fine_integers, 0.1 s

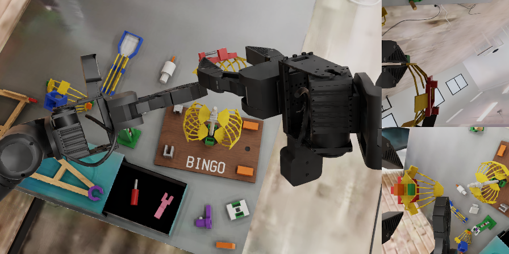R 474 -21 432, 66 33 -68, -33 94 13, 72. L 472 23 325, 33 -93 -13, -46 -28 84, 4. Camera 154 42 1013, 33 0 -94, -1 -100 0
47423,-2078,43226,-3287,23150,3200,7166,47181,2281,32514,17414,-1887,6629,362

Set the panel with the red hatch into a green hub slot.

47701,-1907,42860,-3273,23184,3223,7171,47186,2283,32494,17411,-1883,6633,0
